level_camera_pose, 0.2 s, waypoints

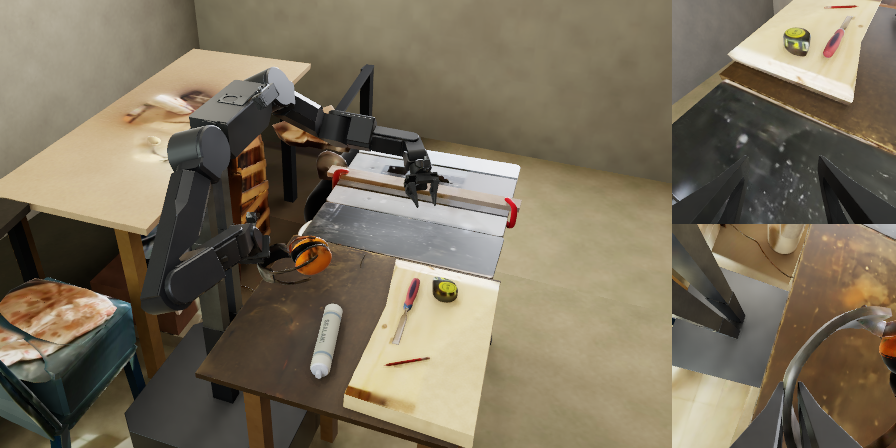R -217 1165 1520, 18 86 49, 98 -18 -6, 10. L 283 1134 1773, 15 52 -84, -99 1 -16, 53. Camera 1262, 0 56 83, 100 0 0
R446791630518586549598482494010 L571783693515552416401501484053

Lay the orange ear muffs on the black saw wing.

R456791645518584551598480498000 L575784711524552418404500473054
